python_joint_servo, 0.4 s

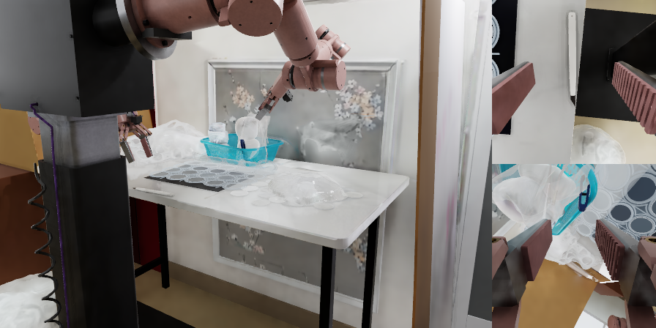R joints -39 86 104 -58 43 92 72, 569 -82 209, 17 68 -71, -84 -28 -47, 39. L joints -103 -96 165 -138 -8 114 -13, 202 101 101, 4 -40 -92, -100 -10 0, 68. Camera -573 -794 358, 80 55 -24, 56 -83 -1
right.servo_j([-0.676, 1.500, 1.822, -1.006, 0.752, 1.611, 1.253])
right.gripper.move(0.039)
left.servo_j([-1.800, -1.680, 2.878, -2.409, -0.145, 1.993, -0.231])
left.gripper.move(0.068)

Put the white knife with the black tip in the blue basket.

right.gripper.move(0.040)
left.servo_j([-1.800, -1.682, 2.884, -2.409, -0.144, 1.996, -0.235])
left.gripper.move(0.065)
